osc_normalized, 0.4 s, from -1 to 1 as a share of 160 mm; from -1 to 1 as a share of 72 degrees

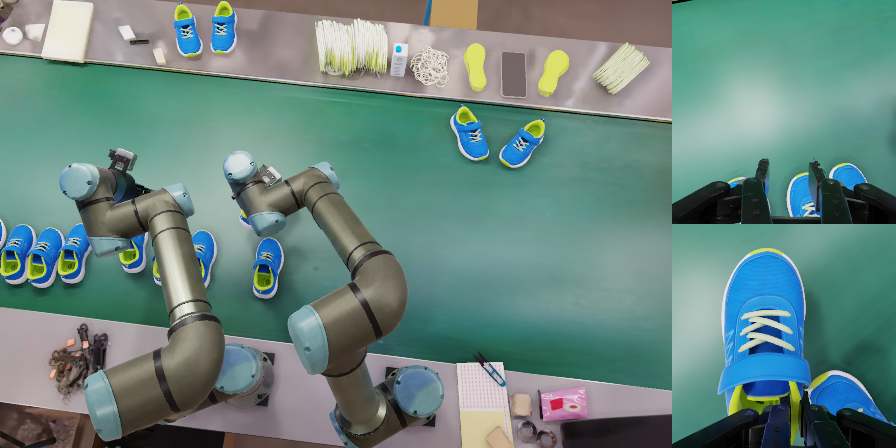R 413 233 91, -2 -4 -100, -64 -77 4, 8. L 399 509 229, 33 -9 -94, -26 -97 0, 35. Camera -132 -39 1714, 32 4 -95, 12 -99 0

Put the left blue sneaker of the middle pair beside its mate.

[-0.602, 0.156, -0.004, -0.005, 0.004, 0.338, 1.00, 0.000, 0.000, 0.000, 0.000, 0.000, 0.000, 0.19]
